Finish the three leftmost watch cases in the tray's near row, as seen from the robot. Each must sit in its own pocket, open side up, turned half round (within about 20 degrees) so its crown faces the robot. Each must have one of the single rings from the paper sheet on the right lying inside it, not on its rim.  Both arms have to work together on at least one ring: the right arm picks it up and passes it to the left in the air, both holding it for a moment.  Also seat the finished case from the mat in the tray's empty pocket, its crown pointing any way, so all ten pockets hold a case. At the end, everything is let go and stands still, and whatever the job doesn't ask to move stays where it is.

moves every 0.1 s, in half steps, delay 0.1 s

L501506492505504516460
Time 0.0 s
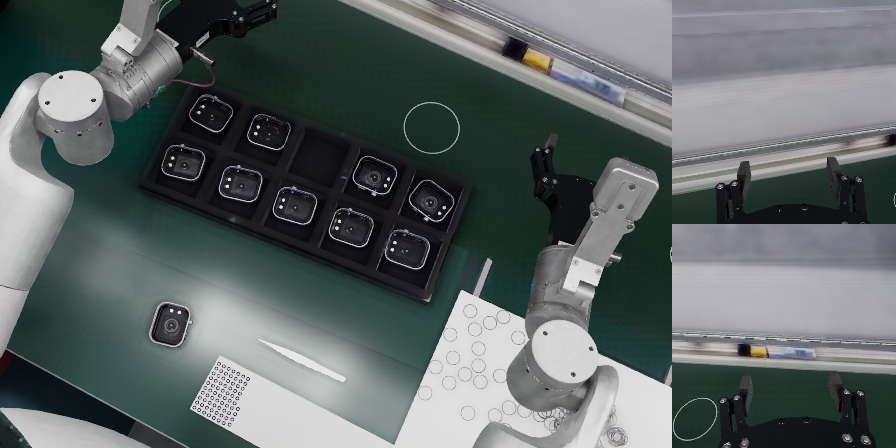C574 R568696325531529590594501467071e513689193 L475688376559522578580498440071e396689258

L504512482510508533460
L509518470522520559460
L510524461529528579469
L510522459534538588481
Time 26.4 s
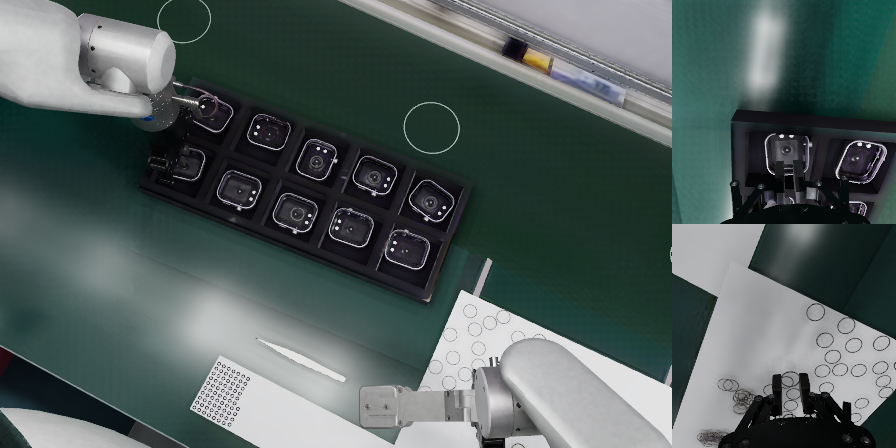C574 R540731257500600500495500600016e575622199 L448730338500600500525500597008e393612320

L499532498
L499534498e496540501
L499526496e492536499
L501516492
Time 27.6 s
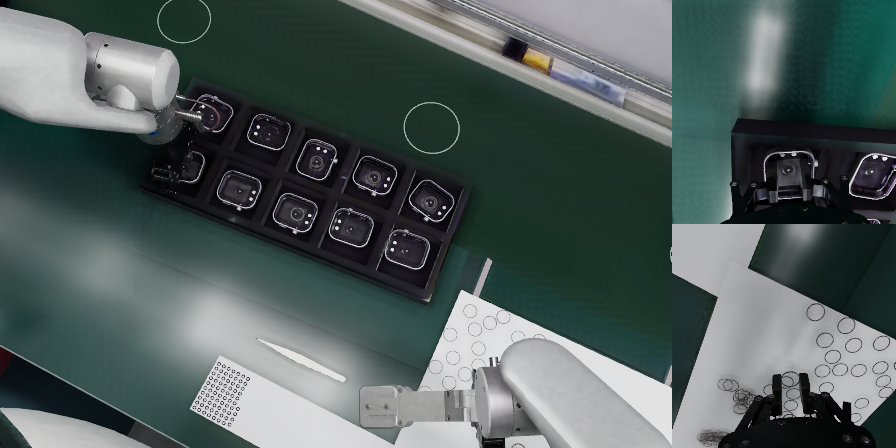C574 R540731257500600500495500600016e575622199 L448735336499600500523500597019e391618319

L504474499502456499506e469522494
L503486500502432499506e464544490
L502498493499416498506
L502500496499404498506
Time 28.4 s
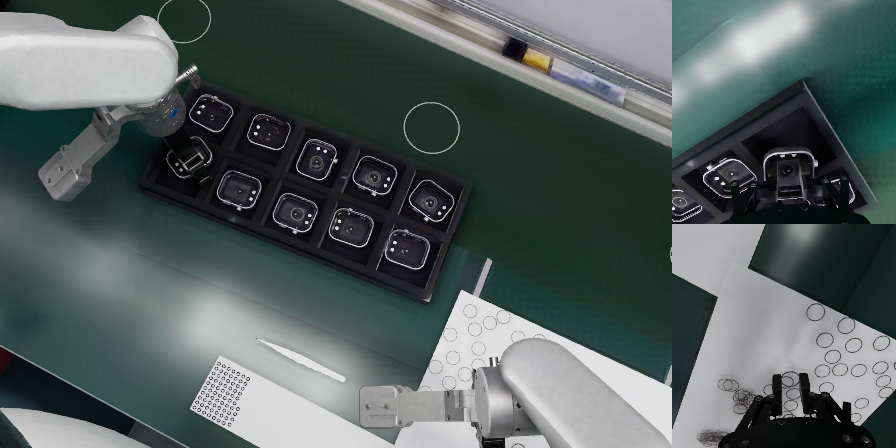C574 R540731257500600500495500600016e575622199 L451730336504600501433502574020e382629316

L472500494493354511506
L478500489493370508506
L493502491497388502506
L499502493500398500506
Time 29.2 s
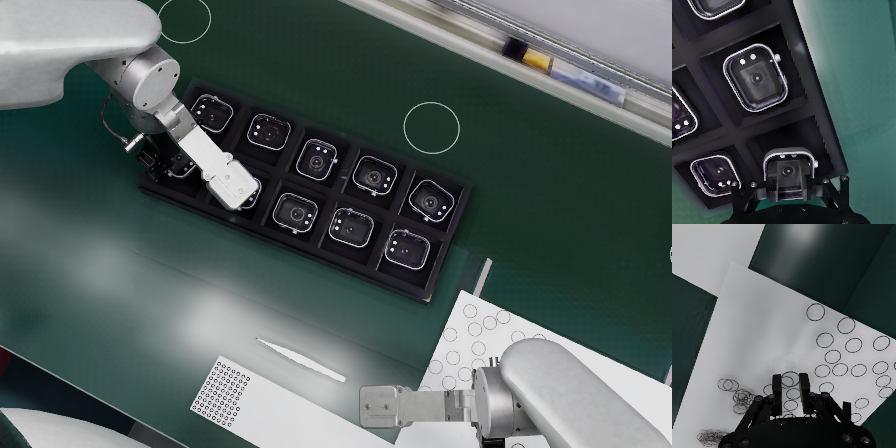C574 R540731257500600500495500600016e575622199 L448730336500600501438501421020e379634314

L501500494498456501506e502506499
L503502495499476498506
L502500499500490500506
L502500496500498500506
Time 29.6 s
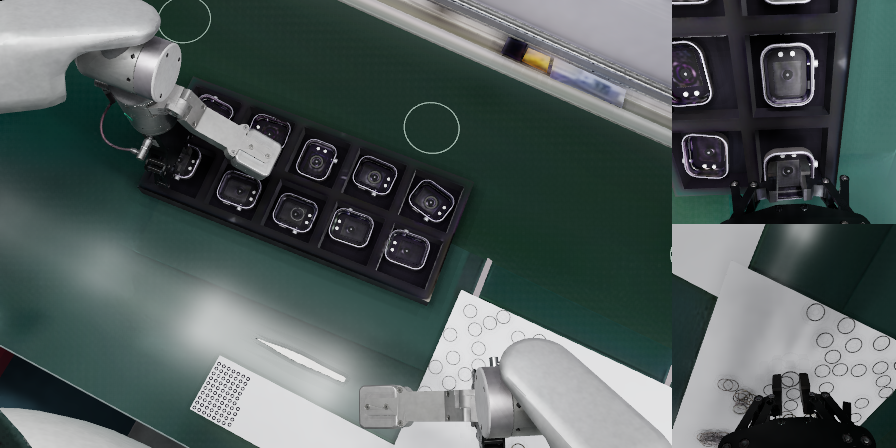C574 R540731257500600500495500600016e575622199 L448730336500600500463500407020e379636313

L502500496500500500506
L502500496499500498506
L503500498499500498506
L503500498500500500506
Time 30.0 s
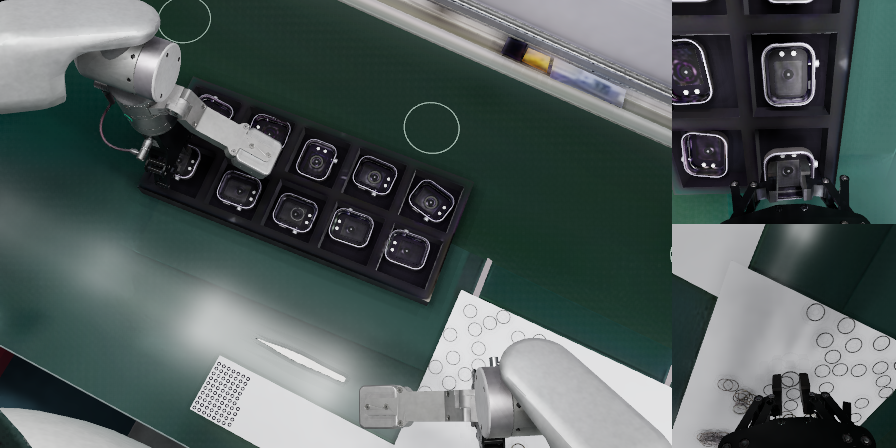C574 R540731257500600500495500600016e575622199 L448730336500600500464500407020e379636313

L502500499500500500506
L500500497500500500506
L499500498500500500506
L500500500500500500506
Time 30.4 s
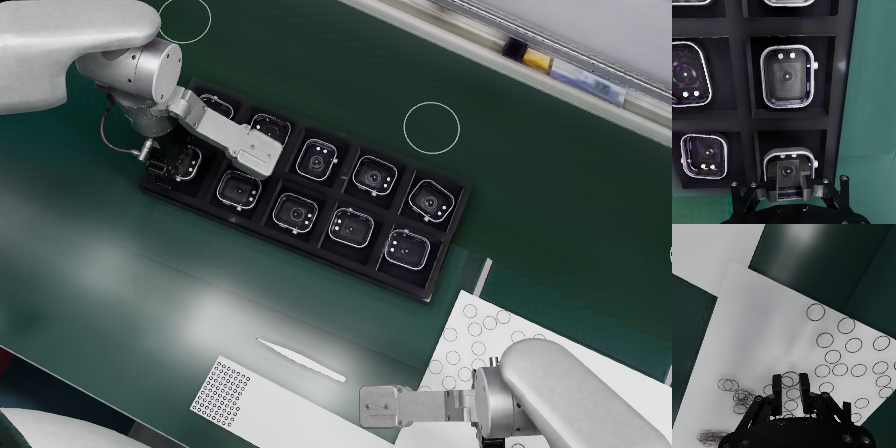C574 R540731257500600500495500600016e575622198 L448730336500600500464500407020e379636313

L500500500500500500506
L500500500500500500506
R495498507503504510500 L502510499500502500506
R491494515506508521500 L503520498500502500506
R491490525509518537500 L503530498500502500506
R488488530510526551500 L500534497500502500506
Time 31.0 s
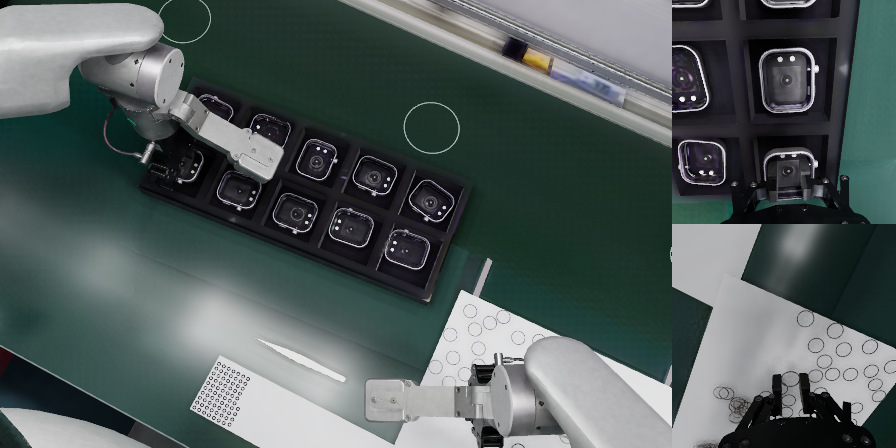C574 R537730259487599503499497600016e575622196 L449733335500600500463500407020e379637313

R493486536509530557500 L499524498498502501506
R490488536508530562500 L499514498498500501506
R494492531505524552500 L499508498500500500496
R497498522501518543500 L499504498
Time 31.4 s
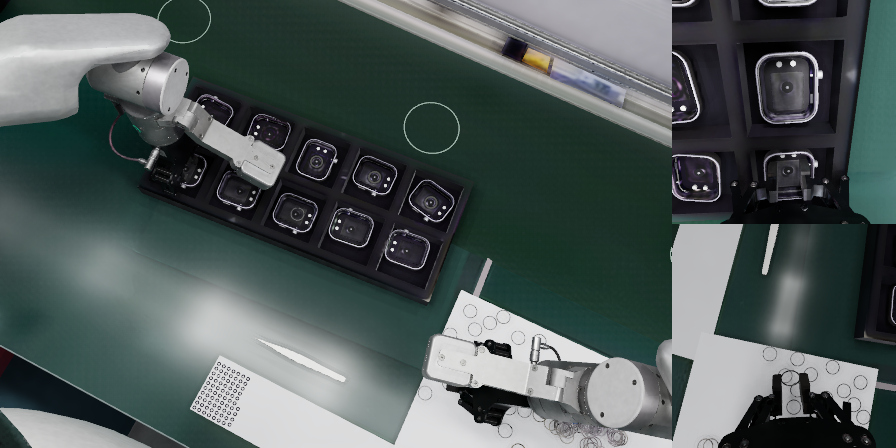C574 R533726267448584516521494598016e574624191 L449737335500600500463500407019e380639313

R491498517500512533500 L500480500
R496502511499508521500 L498456501
R495502504499502511500 L508440497499508496500
R498504501 L515434490498516491500
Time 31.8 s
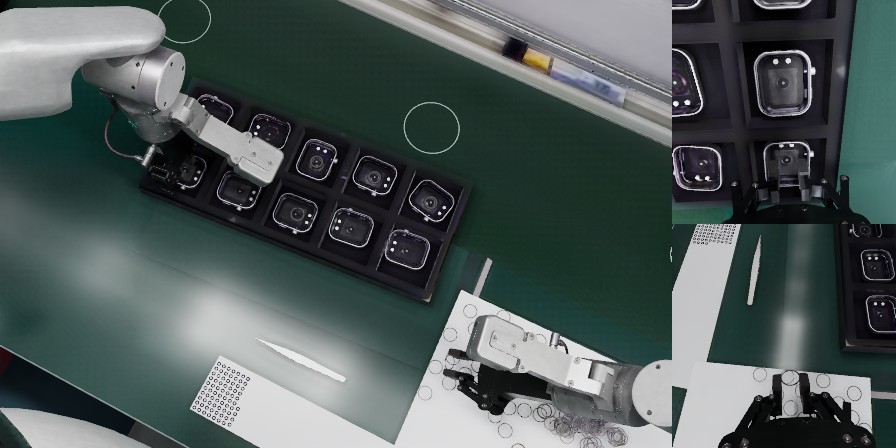C574 R532725270433571521530499596016e574627194 L449732335501600499462500408017e379637313

L539448469498530484494
L560464453498542478494
L585476427499556470500
L603482414501564463500
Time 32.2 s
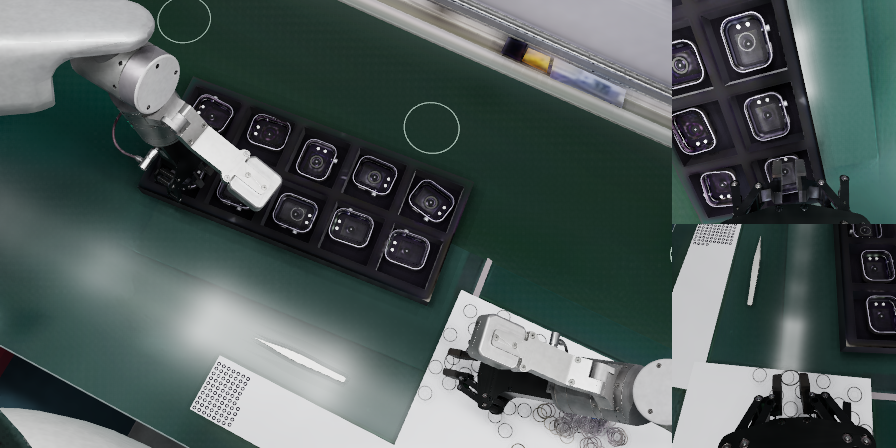C574 R532725271432571521529500596016e574628194 L459722327514599496439505421012e377634313

L608486401505566461500
L610486400509566460500
L607486397513566459500
L606488396518564458500
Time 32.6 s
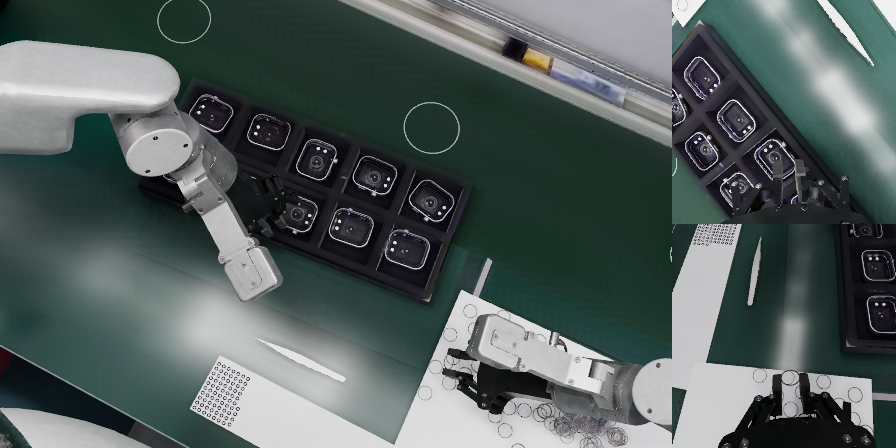C574 R532725271432571521529500596016e574628194 L483718308539591489415532459012e381637314

L606490396521562455500
L606490393524560456500
L602490396523550461500e560544496
L600490400523542464500e568548492
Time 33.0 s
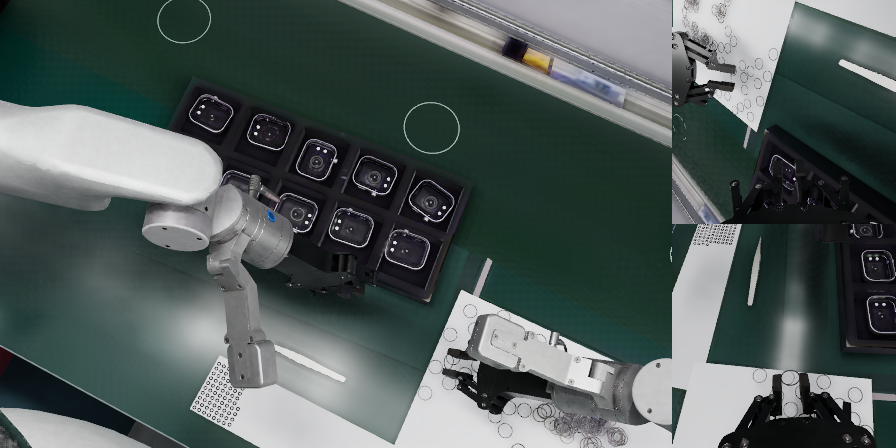C574 R532725271432571521529500596016e574628194 L506715288561577482422563506012e391642315

L588502420512522480500
L572516436500506497500
L551524462
L532528480
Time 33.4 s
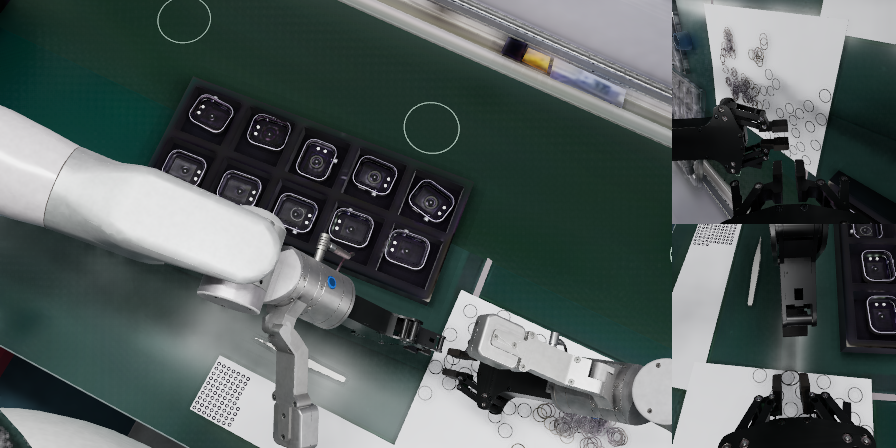C574 R532725271432571521529500596016e574628194 L523716273568570478433571521012e405650313

L513520494
L503508498
hold
hold
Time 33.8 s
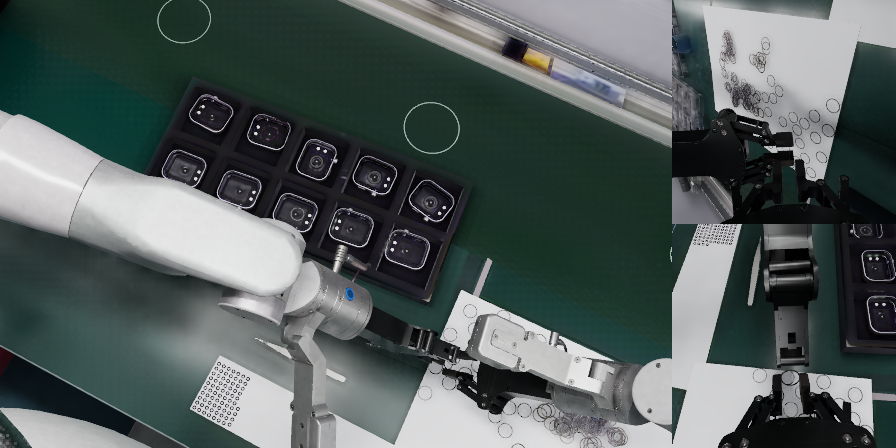C574 R532725271432571521529500596016e574628194 L526719271567571478433571521012e410652312

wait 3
L507510499
L514518499
L516520495
L515518493
L511512494
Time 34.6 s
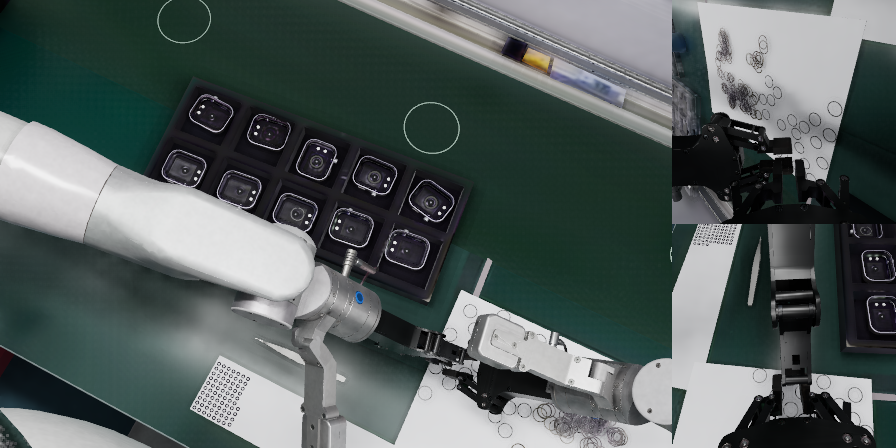C574 R532725271432571521529500596016e574628194 L529722271567571479432571521012e412654311

L508508497
L504504499500500500489
L502502499500500500489
hold
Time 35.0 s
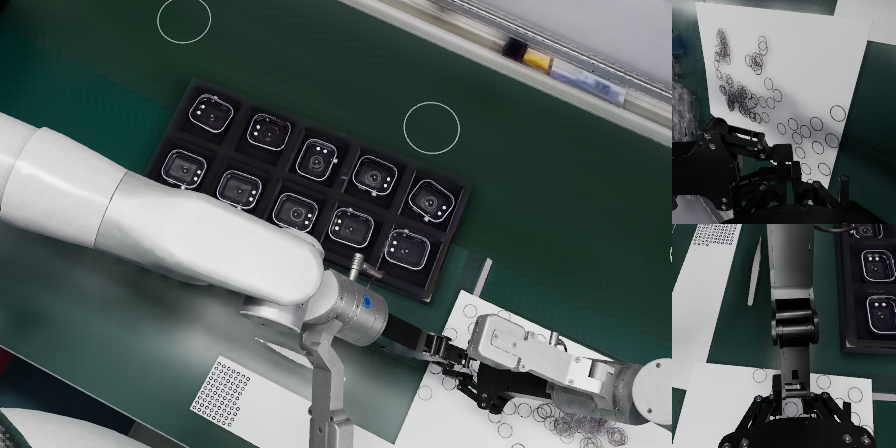C574 R532725271432571521529500596016e574628194 L530724271567571479432571521002e414655310

L502502499
hold
hold
hold
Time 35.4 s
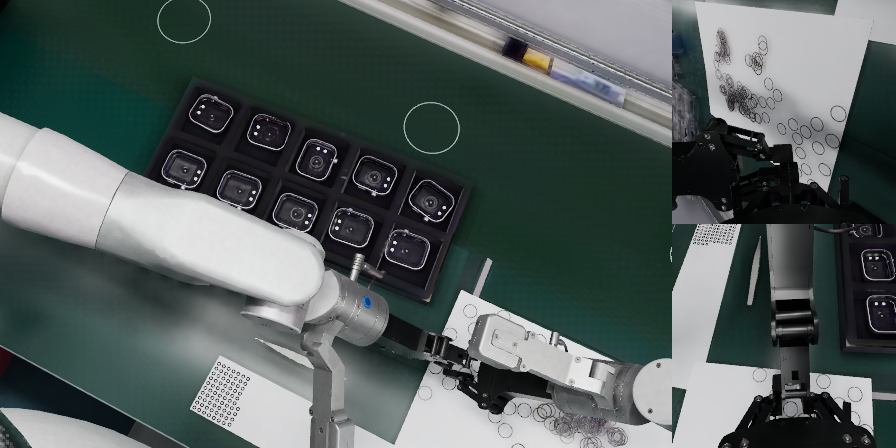C574 R532725271432571521530500596016e574628194 L531724271567571479432571521000e414655310

hold
R500500500500500500514
R500500500500500500509
R500500500500500500505
hold
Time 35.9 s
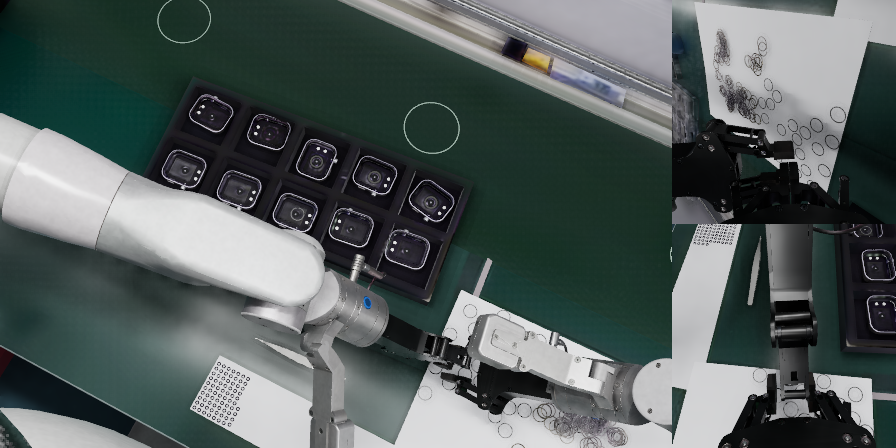C574 R532725271432571521529500596026e574628194 L530724270567571479432571521000e414655310

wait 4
L484484505
L469468509
R504502502507492492500 L448464531502500503500
R508504504512484483500 L433468548503500508500
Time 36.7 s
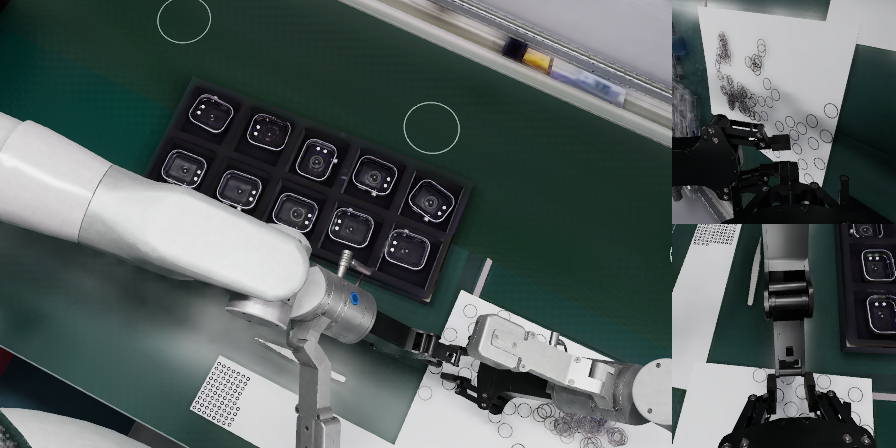C574 R532725270433571521528499596026e574628194 L526721272567571478432570521000e409652311

R513504510520468471500 L413484577506500513500
R517506512529454462500 L400498592508502517500
R518504516529442456500 L392504606509500518500
R518506516527434453500 L390506603508502519500
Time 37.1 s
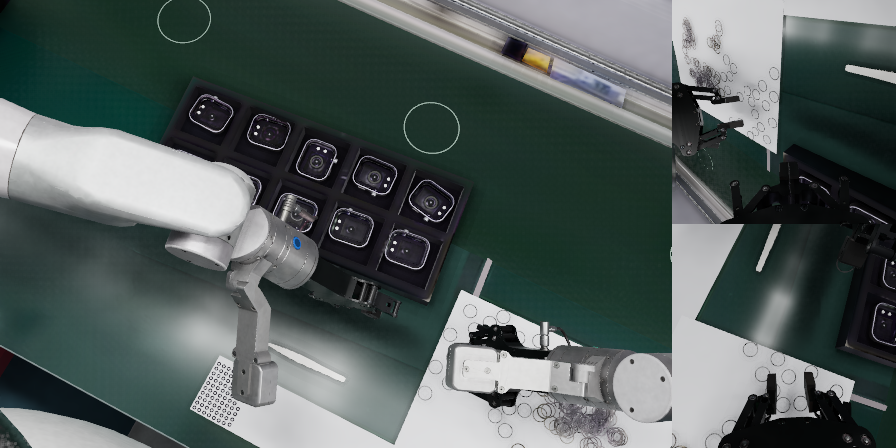C574 R536727272447583516498480598026e574626196 L507718287559579480426562525000e394643315

R516506520525430455500 L390506603508502519500e424466491
R515506516519428457500 L390506605509500521500e430472486
R512508516513430462500 L391506607508498519500
R511508514508434465500e496510537 L391504607509500518500
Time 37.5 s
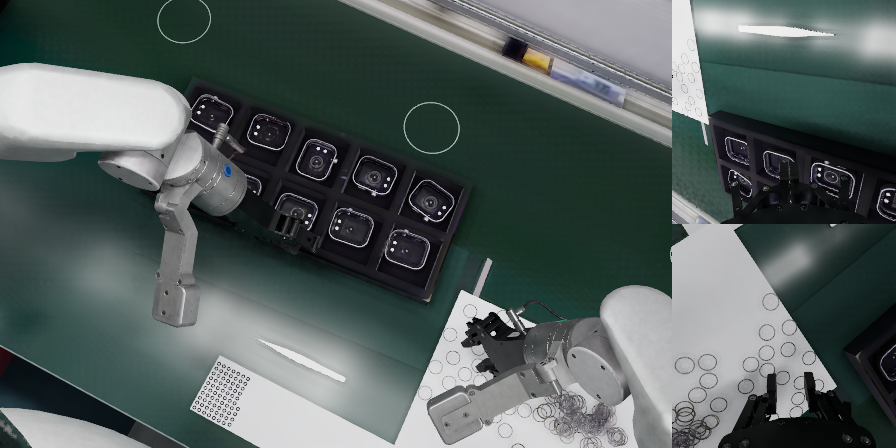C574 R540730275471595509442475577026e574624202 L483720307546587483418549530000e380636314

R507510509505444471500e495514532 L391506604509500518500
R501514504501454479500 L393508600508500519500
R500514500497456480500 L405512583506500518500
R500514500497458480500 L418514565506500513500
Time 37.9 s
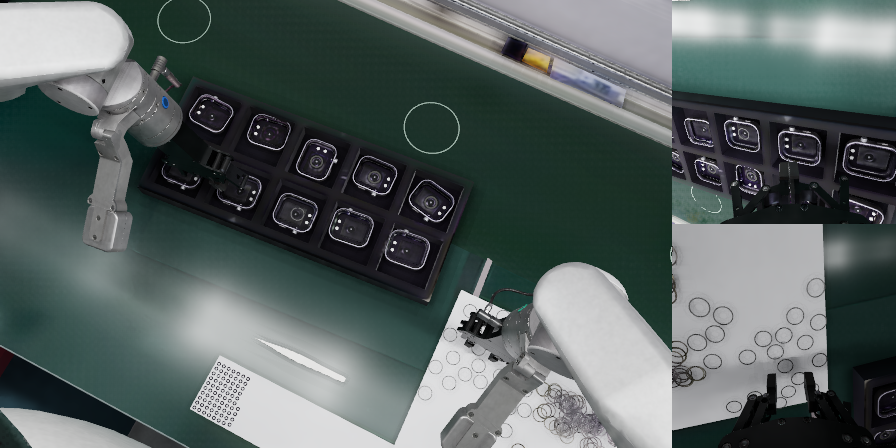C574 R543732276489599503412489547026e573626209 L461722327533593487413536534000e372630312

R497510502498466484500 L440514540502500509500
R497510500497474487500 L457512526502498506500
R498506501499486493500 L479506512e489508493
L492500503e493508495
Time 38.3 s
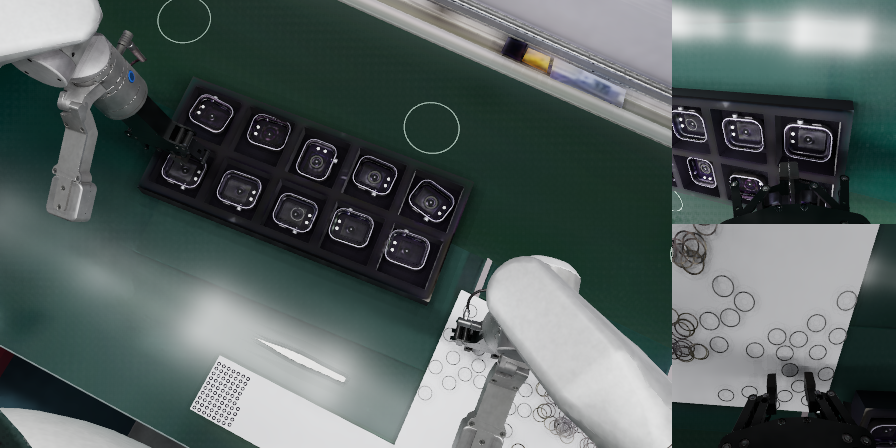C574 R543734276500600500404500527026e572626215 L450725335527596489411529535000e369629310

hold
hold
hold
R500508500 L497516500500502500500
R500514500 L497534500500504500500
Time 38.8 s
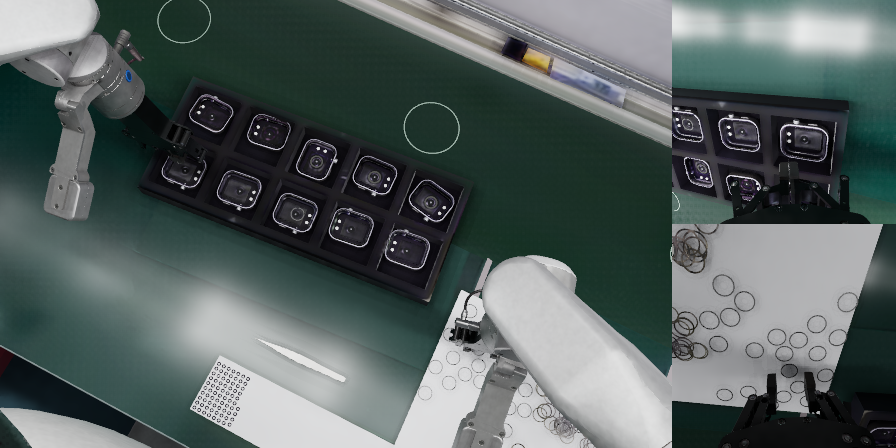C574 R542734276500600500403500525026e572627215 L450725335527596489411529535000e369631310

R500522497 L499546496500504500500
R502528499 L499552496498504501500
R500524497 L499536496
R499516498 L499518496
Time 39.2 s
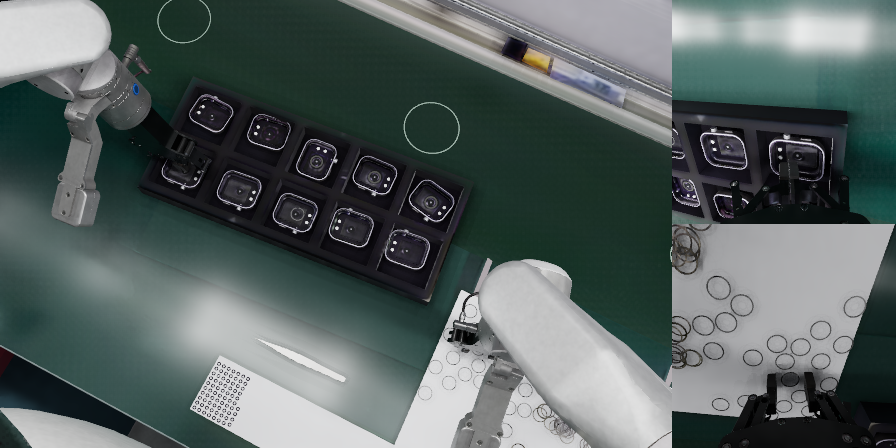C574 R543738276500600500403500525026e571628216 L449734335527596489412529537000e371634310

R500510500 L500506500500500500514
R500508500 L500504500500500500514
R500506500500502500486 L500502500500500500511
R500506500500502500486 L499500498
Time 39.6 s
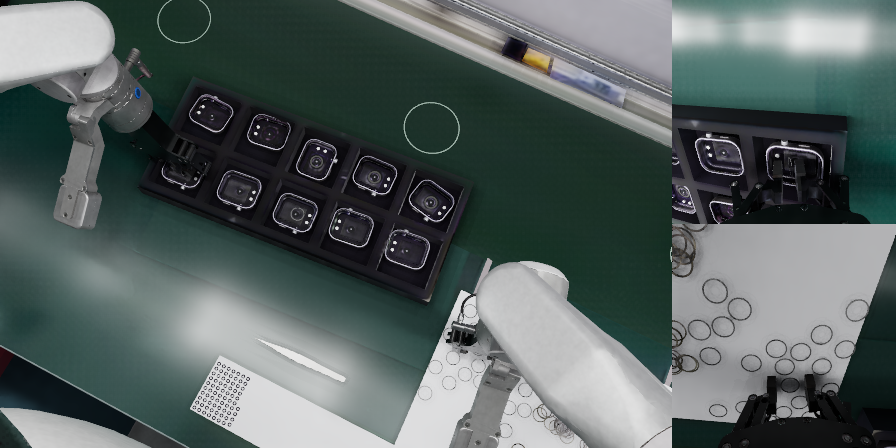C574 R542740276500600500403500525023e571629217 L449735335527596488412529537012e371634310

R500506497500500500491 L500490500
R500506497 L500480500
R500500497 L502468499
R500492497 L503462500
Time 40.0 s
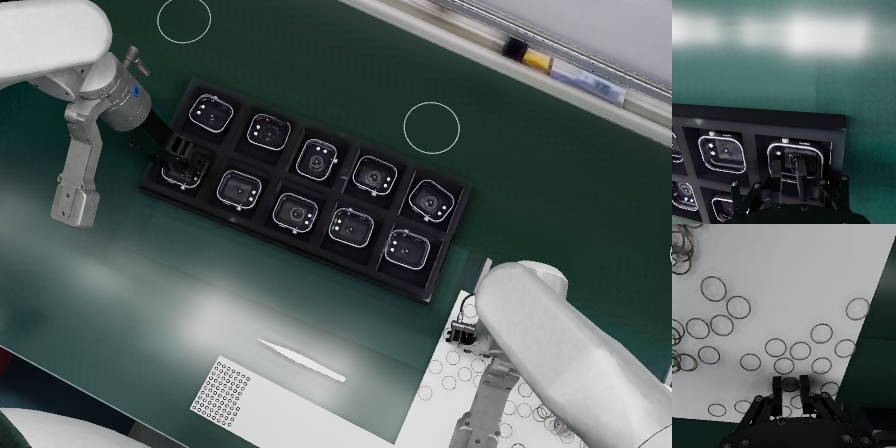C574 R542740277500600500403500525016e571629217 L449733335526596488412529537014e371633310

R500478497498502501506 L502466503
R504466499 L502470503
R505460503 L501482502
R504460505 L502492503
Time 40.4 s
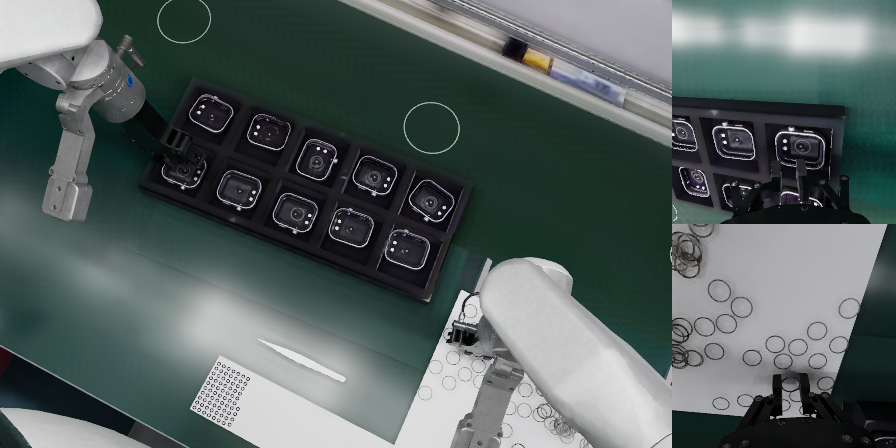C574 R542736276499600499403500525016e572627216 L449727335526596488412529537014e369631310

R504474505
R504490502
hold
hold
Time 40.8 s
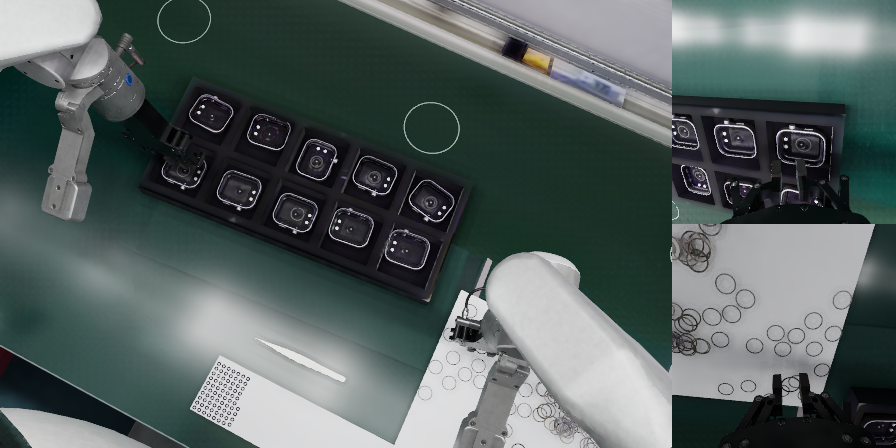C574 R542732276500600500403500525016e572625214 L449727335527596488412529537014e369631310

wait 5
R495484504 L497488500
R491470507503500500500 L494478502
R465476530506500501500 L476470514502500503536
R441488544508502501500 L457466524504500505536
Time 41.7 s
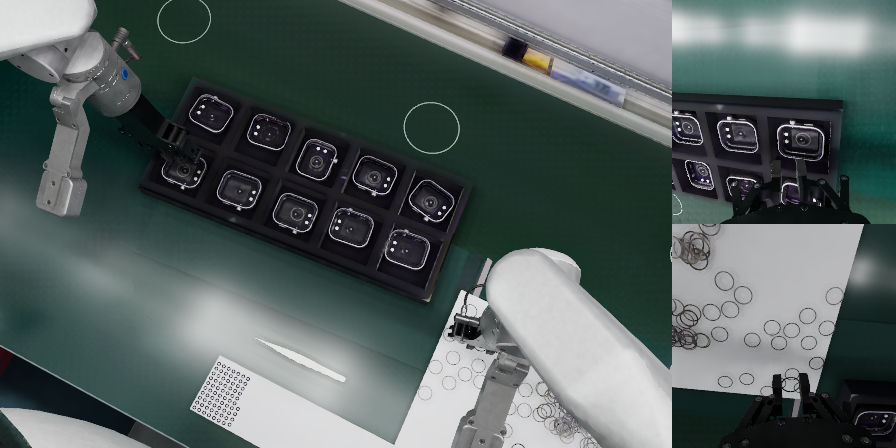C574 R541728277500600501404499526016e572624215 L448723335526596488412529537019e368629309

R409496562510502503500 L436460535508500517524
R393500567508502504500 L424458542514500530507
R383502572510500503500 L435462537512500528500
R383502572511502504500e452536578 L444466529510500523500
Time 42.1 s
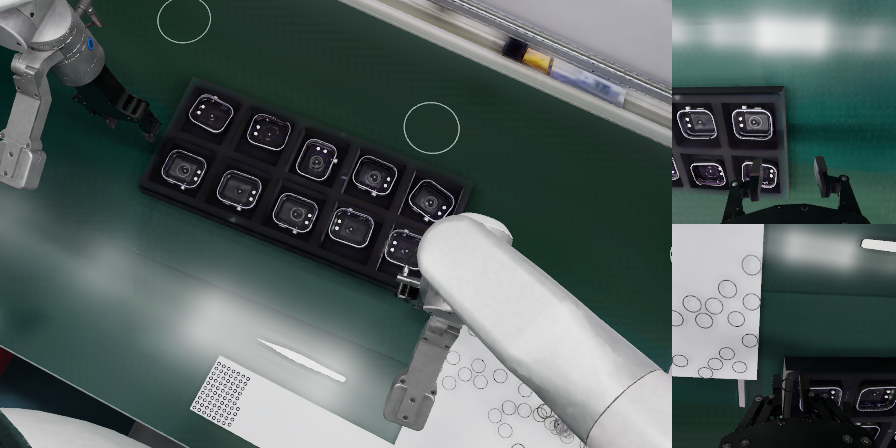C574 R523727290499600508405496530016e567627227 L434715343511599495409512539049e364624308

R381502572509502505500e446536576 L459476522508500517500
R381502572509502505500 L471484515506500511500
R379502573511500504500 L485494507
R381502572511502504500 L494500499
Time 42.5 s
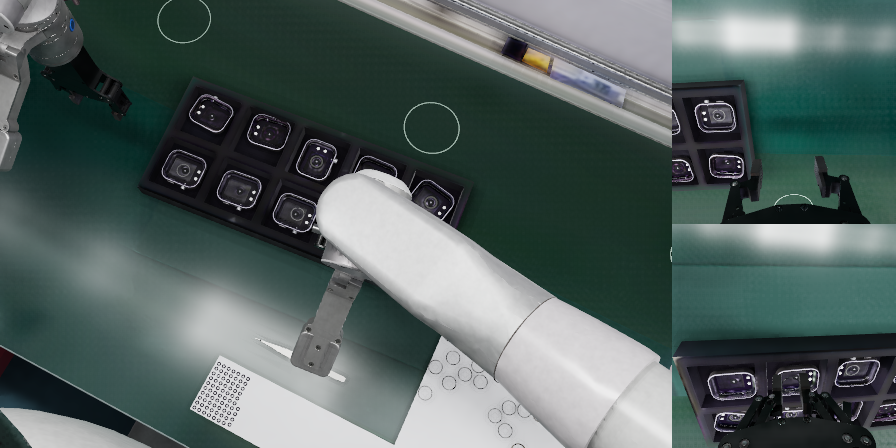C574 R501726306496599516406491532016e556633243 L427711347501600500408500539049e364622308

R382502570509502505500 L498502497
R385500571508502504500 Le505484503
R399500560508502504500 Le507482505
R412500550508500504500
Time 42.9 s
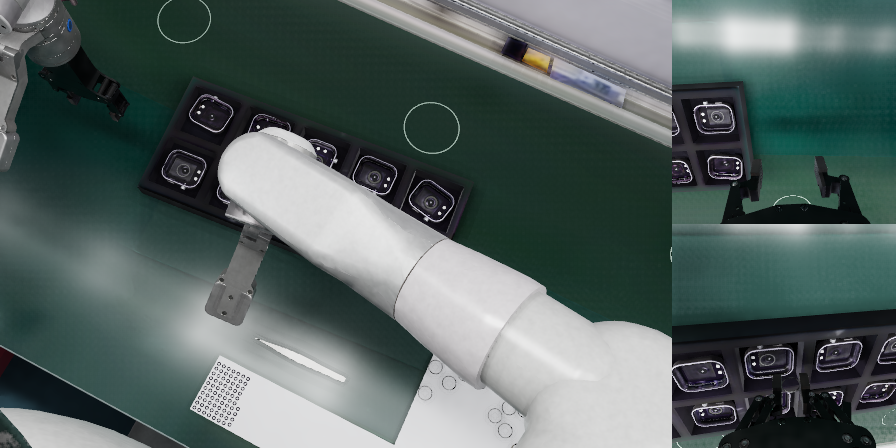C574 R479726321494597523407487534016e541637255 L426711347500600500408500539049e364620308

R437502537
R451500526504500502500
R474502513
R490502503
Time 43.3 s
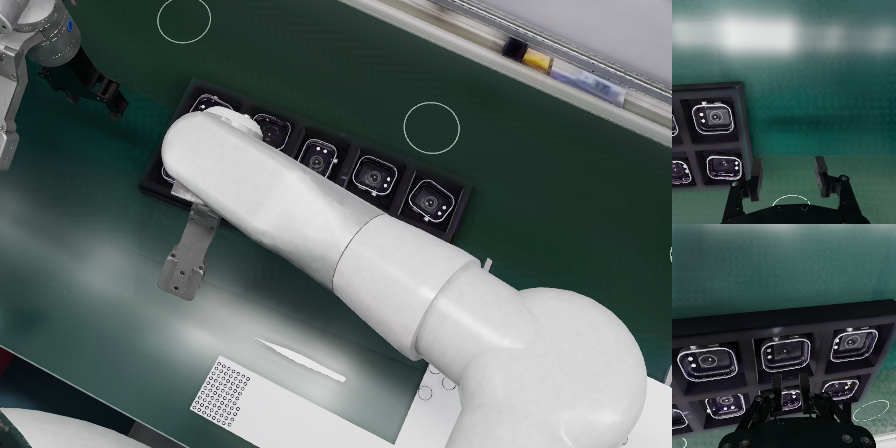C574 R468726328493596526407484534016e531639260 L426711347500600500408500539049e364620308

hold
hold
hold
R500516503
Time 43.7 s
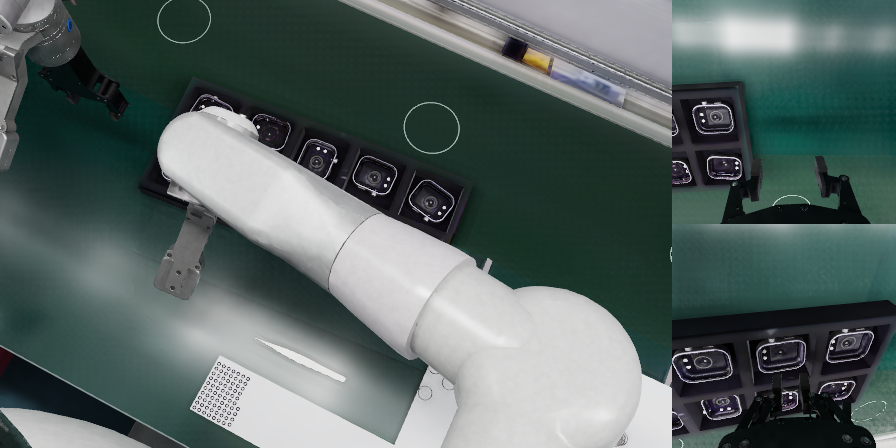C574 R467726328493596526407484534016e530640261 L426711347500600500408500539049e364619308

R502532503
R502546499
R499550498
R498534497
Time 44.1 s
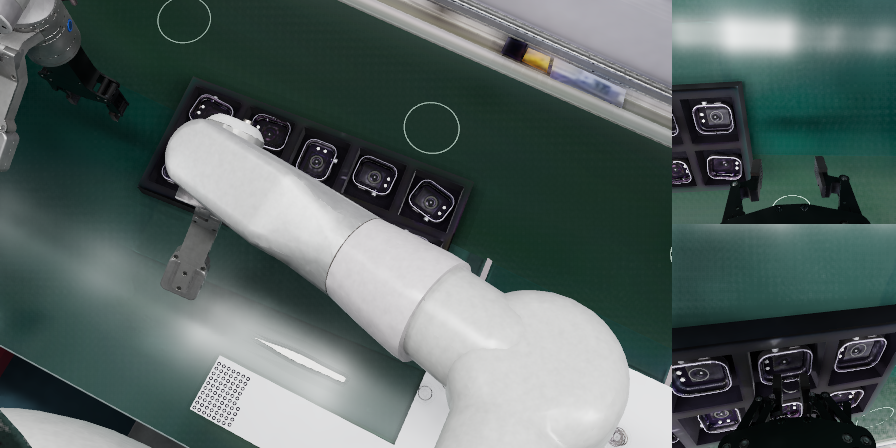C574 R468733329493596527407484534016e529642260 L426711347500600500408500539049e364619308

R498516494
R499506498500500500514
R499502498500500500508e498514494
Re499514493
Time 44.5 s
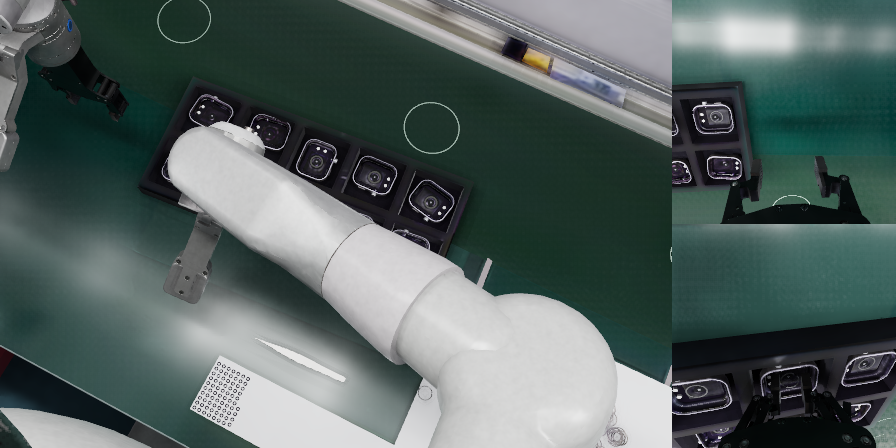C574 R468736329493596527407484534022e528644260 L426711347500600500408500539049e364619308

R499502496
R502482499
R502462499
R516450495
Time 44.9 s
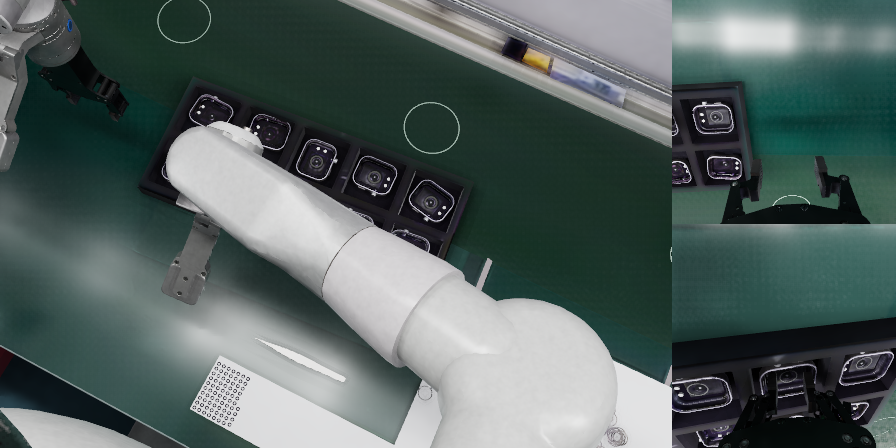C574 R467734328493596526407484534024e529644259 L426711347500600500408500539049e364619308

R531452488
R566452473492500496526
R590452459483500495526
R610446456479502493517
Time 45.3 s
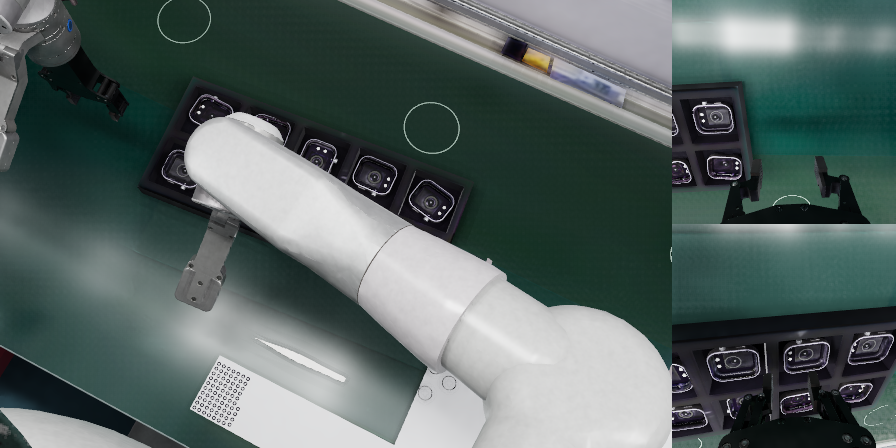C574 R476725322494598521407487534040e537639257 L426711347500600500408500539049e364619308

R618446452477502493500
R604450461481502492500e551432477
R591458466484502492500e539428482
R569464481491498492500
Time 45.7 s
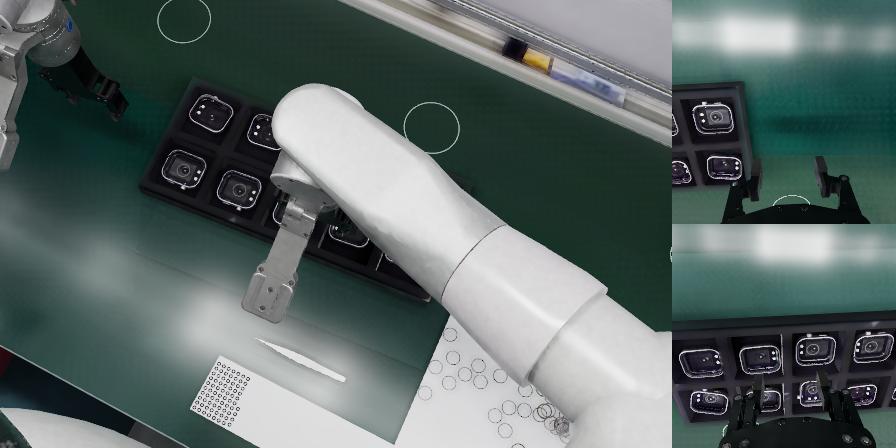C574 R496716311497600504407496536050e549629252 L426711347500600500408500539049e364619308

R550476489493500495500
R522490493
R511496501e503480500
R504498502e500482503
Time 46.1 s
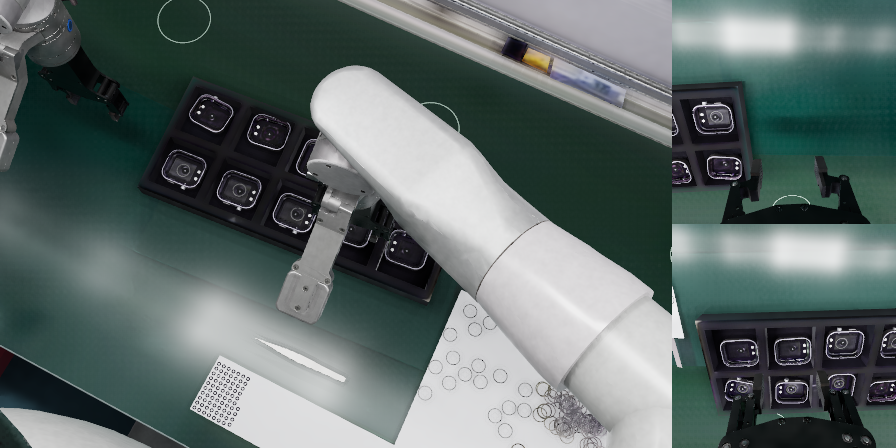C574 R504712308500600499407500536050e552623250 L426711347500600500408500539049e364619308

R504496505
hold
hold
hold
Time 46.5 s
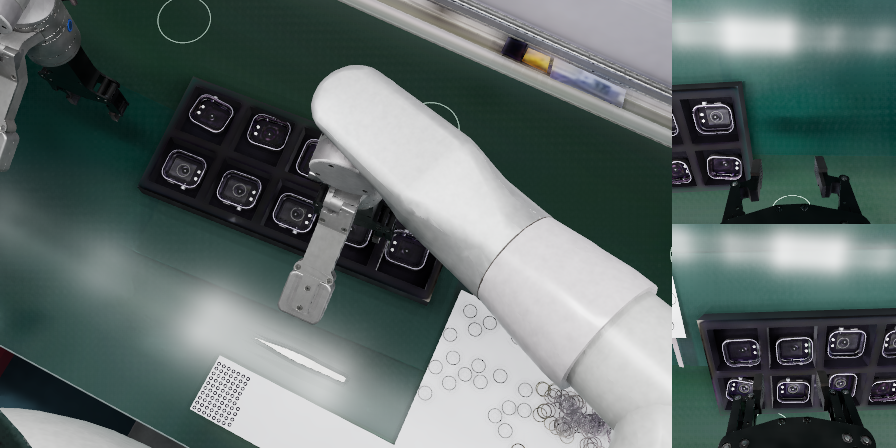C574 R504712309500600499407500536050e552621250 L426711347500600500408500539049e364619308

hold
hold
hold
hold
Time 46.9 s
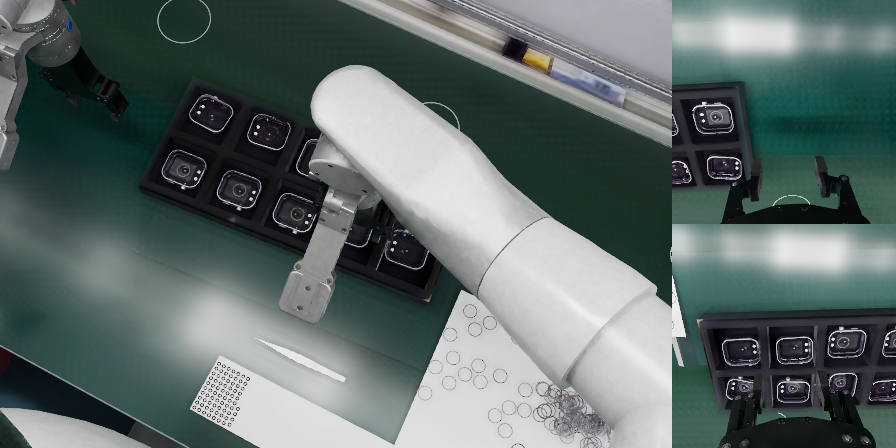C574 R504712309500600499407500536050e552621250 L426711347500600500408500539049e364619308

hold
hold
hold
hold
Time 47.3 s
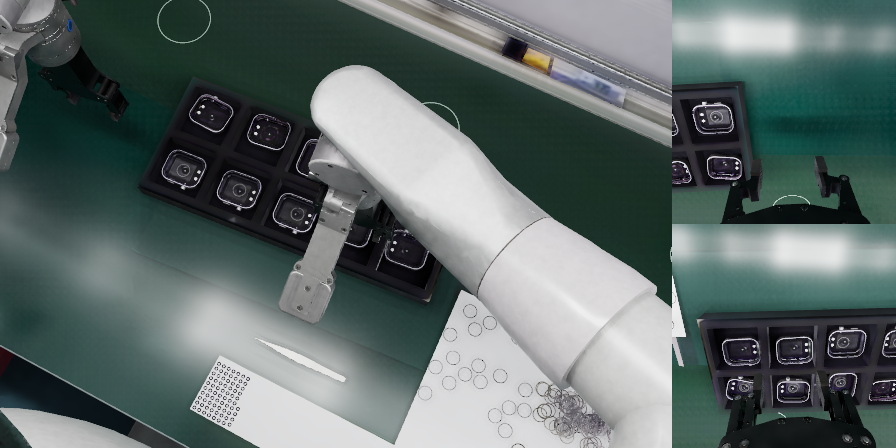C574 R504712309500600499407501536050e552621250 L426711347500600500408500539049e364619308

hold
hold
hold
hold
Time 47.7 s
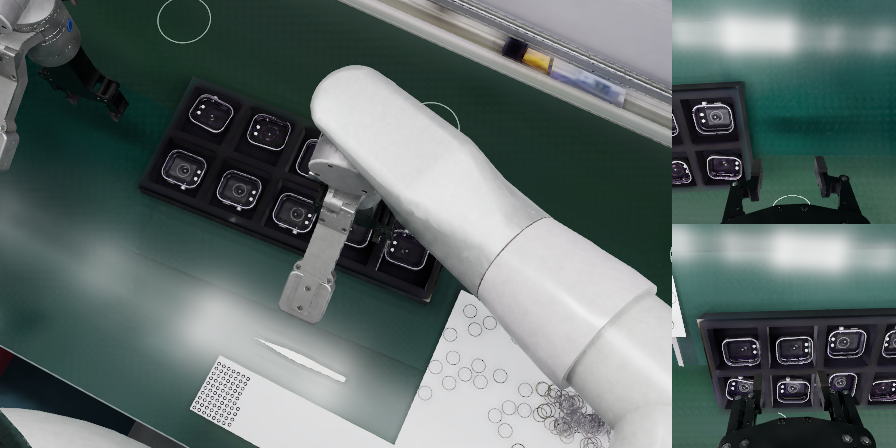C574 R504712309500600499407501536050e552621250 L426711347500600500408500539049e364619308

done
